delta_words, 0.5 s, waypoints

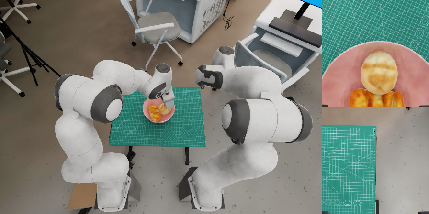R 291 883 623, -1 100 0, 100 1 0, 78. L 18 964 593, 1 100 2, 39 1 -92, 77. Camera 1137, 1 87 49, 100 -1 0

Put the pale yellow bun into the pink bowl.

R right 0 L left 9 up 21 near 10 tipnear 1 cw 1 open 1
